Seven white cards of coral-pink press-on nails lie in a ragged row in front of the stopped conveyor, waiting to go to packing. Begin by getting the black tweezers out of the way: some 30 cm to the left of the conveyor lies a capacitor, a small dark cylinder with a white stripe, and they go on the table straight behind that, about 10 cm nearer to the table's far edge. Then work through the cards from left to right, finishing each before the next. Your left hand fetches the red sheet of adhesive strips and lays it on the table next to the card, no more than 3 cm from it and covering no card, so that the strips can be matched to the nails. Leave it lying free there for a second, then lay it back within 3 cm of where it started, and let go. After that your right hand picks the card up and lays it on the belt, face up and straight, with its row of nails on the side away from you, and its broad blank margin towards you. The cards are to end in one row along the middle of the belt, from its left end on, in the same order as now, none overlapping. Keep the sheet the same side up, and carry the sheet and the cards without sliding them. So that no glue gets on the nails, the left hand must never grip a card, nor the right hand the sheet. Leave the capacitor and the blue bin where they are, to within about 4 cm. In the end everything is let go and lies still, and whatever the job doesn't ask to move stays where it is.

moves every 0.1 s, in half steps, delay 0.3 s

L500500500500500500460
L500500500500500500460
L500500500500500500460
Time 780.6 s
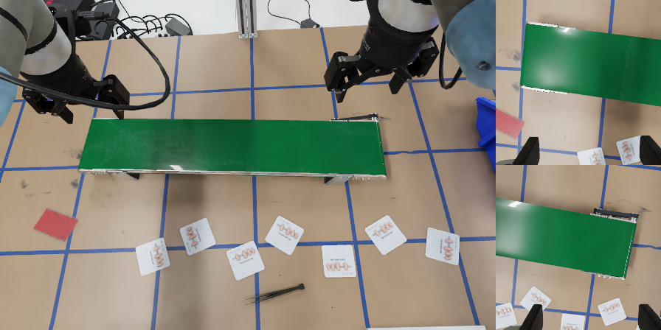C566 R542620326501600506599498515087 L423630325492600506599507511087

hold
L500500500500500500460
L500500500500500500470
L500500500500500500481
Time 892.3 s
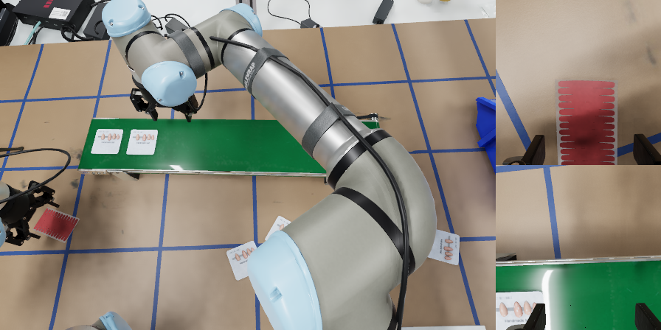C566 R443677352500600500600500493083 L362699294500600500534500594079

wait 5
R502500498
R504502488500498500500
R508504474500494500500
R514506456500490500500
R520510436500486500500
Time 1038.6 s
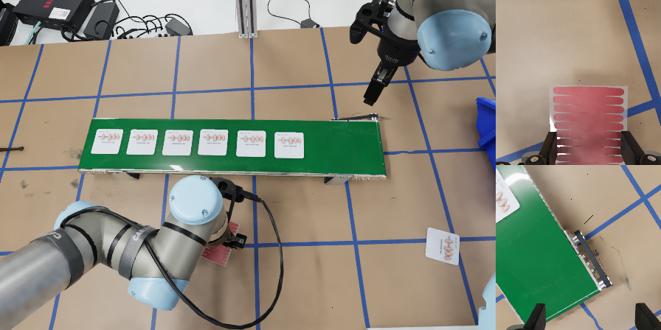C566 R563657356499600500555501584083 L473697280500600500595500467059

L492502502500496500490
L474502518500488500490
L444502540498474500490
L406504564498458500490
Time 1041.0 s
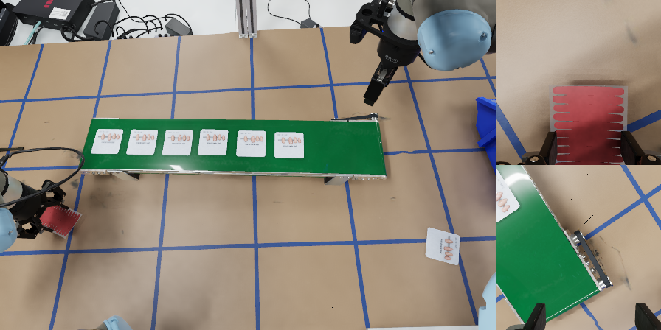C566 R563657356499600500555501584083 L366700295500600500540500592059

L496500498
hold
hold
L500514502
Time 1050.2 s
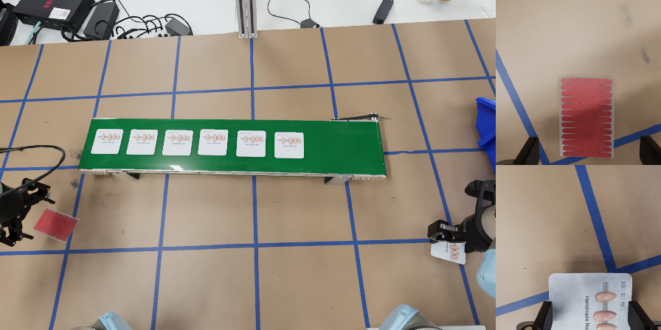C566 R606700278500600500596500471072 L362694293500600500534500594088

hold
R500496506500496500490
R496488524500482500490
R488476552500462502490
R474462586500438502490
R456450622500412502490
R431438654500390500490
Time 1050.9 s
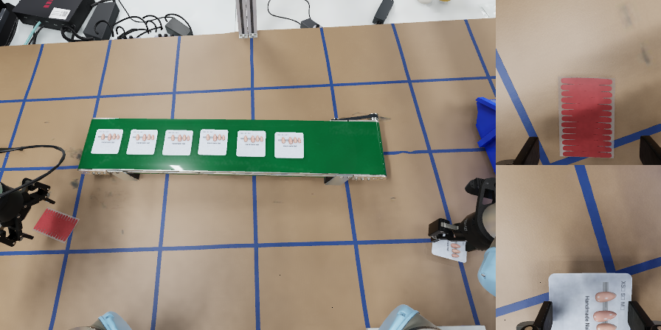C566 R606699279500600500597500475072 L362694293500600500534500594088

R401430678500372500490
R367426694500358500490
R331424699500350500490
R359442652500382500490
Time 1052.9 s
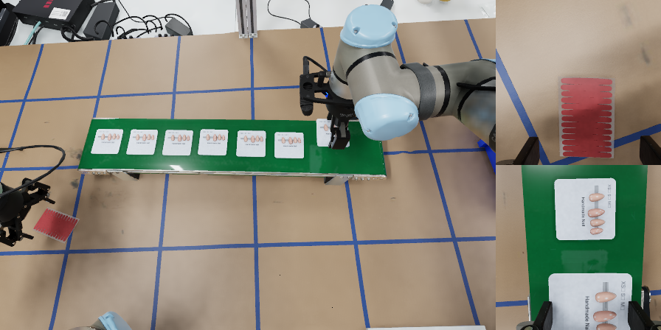C566 R540674339500600500505500600072 L362694293500600500534500594088

R500534502
R500590502
R500618500
R502606498
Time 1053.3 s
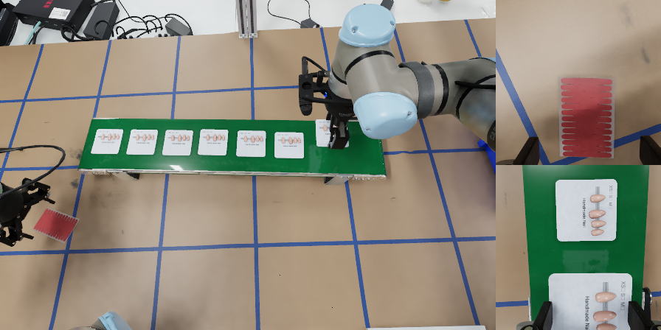C566 R540674339500600499504501600072 L362694293500600500534500594088

R502576498
R502544498
R502522498
R502510498
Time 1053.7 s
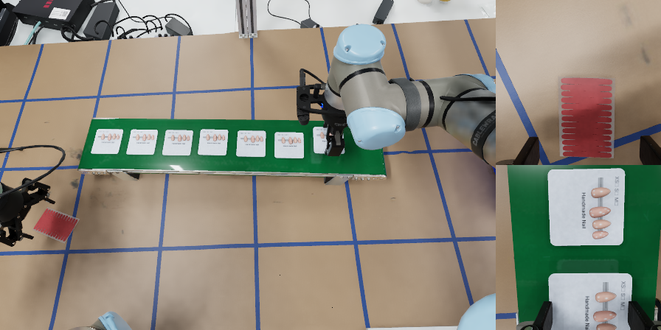C566 R540685339500600499504501600072 L362694293500600500534500594088

R502504498
hold
hold
hold
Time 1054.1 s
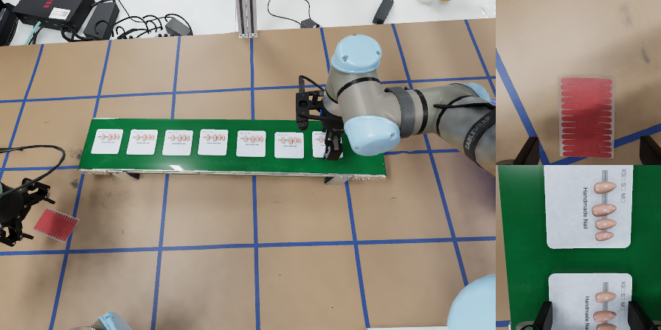C566 R540689339500600499504501600072 L362694293500600500534500594088

R500498500502500500516
R500498502502500500516
R500484502502500500516
R500472502500500500516
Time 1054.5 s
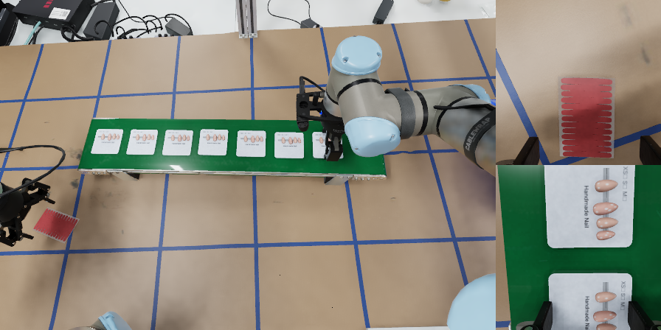C566 R540690339500600499504501600072 L362694293500600500534500594088

R500462500500500500509
R500454502
R498452500
R498462502
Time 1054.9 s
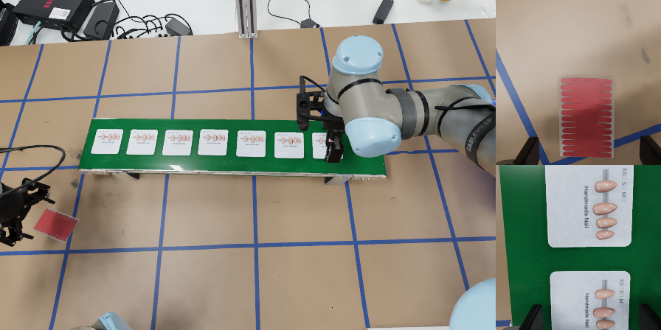C566 R540688339500600500504500600087 L362694293500600500534500594088

R498474500
R500484500
R500492500
R500496500
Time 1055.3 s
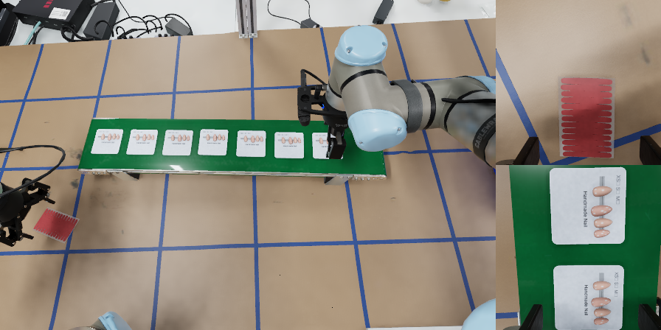C566 R540683339500600500505500600087 L362694293500600500534500594088

R498496502
R498498502
R498468504
R498402506
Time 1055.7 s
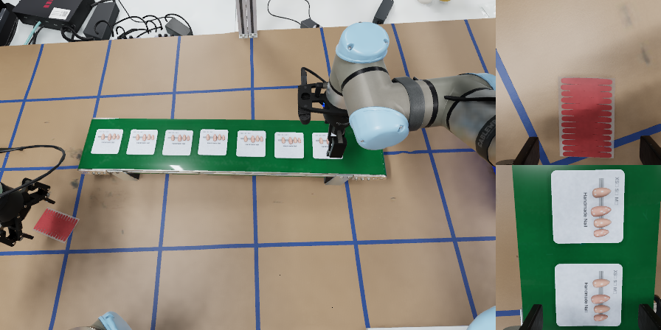C566 R540682339500600500505500600087 L362694293500600500534500594088

R498334502
R500316498
R500352496
R500402494
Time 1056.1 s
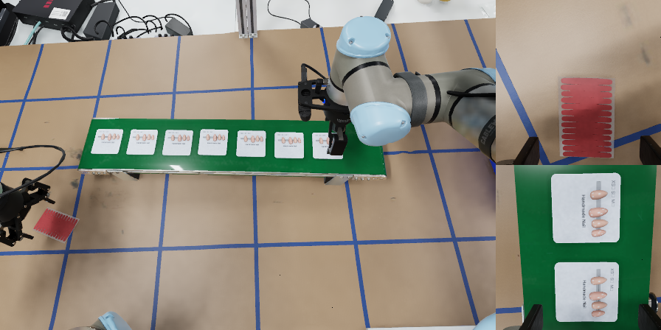C566 R540678339500600500505500600087 L362694293500600500534500594088

R500446496
R500474498
R500488498
hold
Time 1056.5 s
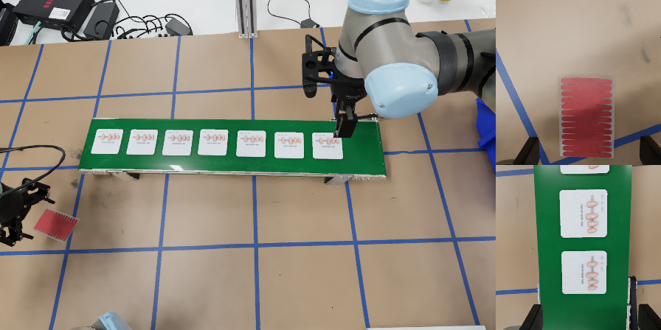C566 R540659339500600500504500600087 L362694293500600500534500594088

hold
R500504500
R500506500
R500506500
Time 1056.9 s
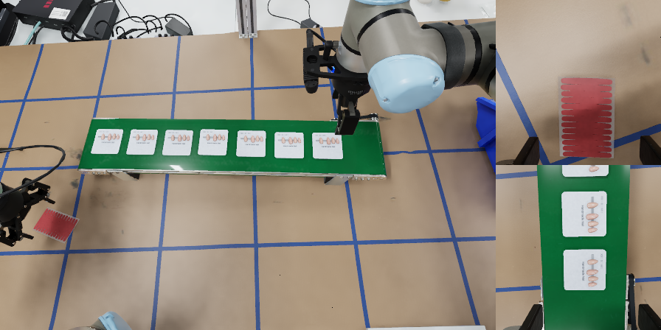C566 R540656339500600500504500600087 L362694293500600500534500594088

R500506500
R500504500
hold
hold
hold
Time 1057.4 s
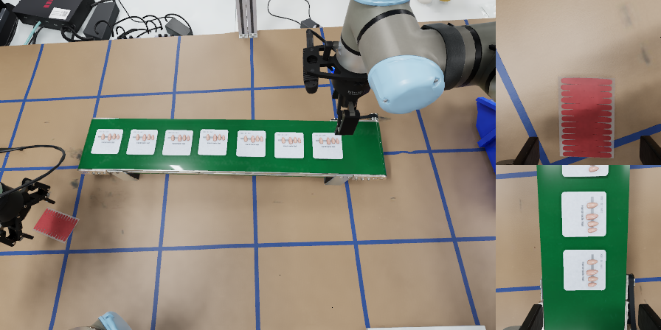C566 R540656339500600500505500600087 L362694293500600500534500594088

hold
hold
hold
hold
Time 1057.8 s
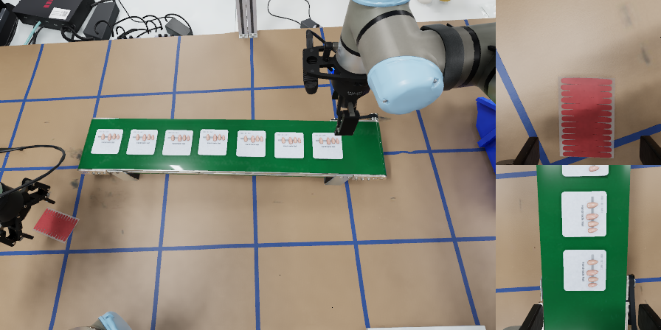C566 R540657339500600500505500600087 L362694293500600500534500594088

hold
hold
hold
hold
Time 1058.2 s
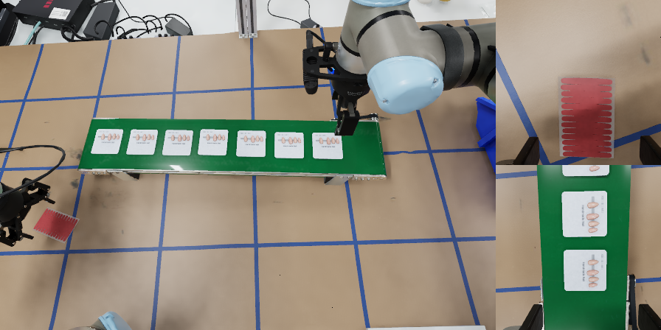C566 R540657339500600500505500600087 L362694293500600500534500594088

hold
hold
hold
hold
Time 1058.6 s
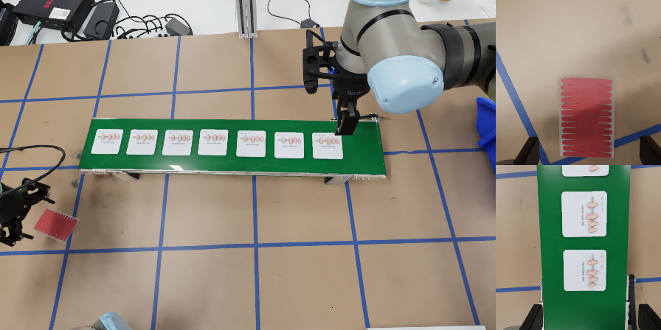C566 R540657339500600500505500600087 L362694293500600500534500594088

hold
hold
hold
hold
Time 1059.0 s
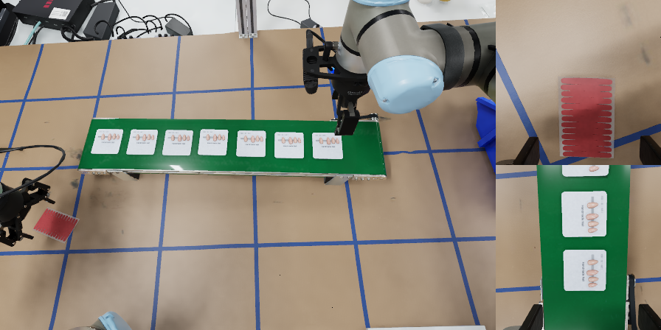C566 R540657339500600500505500600087 L362694293500600500534500594088

done
